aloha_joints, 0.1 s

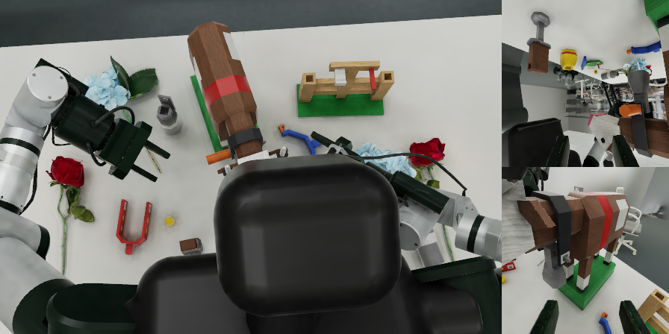R joints -17 -65 54 -114 -67 -19 -127, 299 -107 215, 63 73 -26, 77 -62 12, 58. L joints -49 53 -30 -66 116 99 21, 292 189 241, -45 -74 -50, 85 -52 1, 39. Camera 60 26 1192, 22 -2 -98, -8 -100 0
[-0.848, 0.926, -0.531, -1.144, 2.029, 1.725, 0.371, 0.45, -0.301, -1.136, 0.937, -1.997, -1.168, -0.331, -2.211, 0.67]

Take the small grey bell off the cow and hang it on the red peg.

[-0.923, 0.919, -0.609, -1.144, 2.024, 1.705, 0.019, 0.44, -0.536, -1.169, 1.179, -1.847, -0.915, -0.491, -1.916, 0.66]
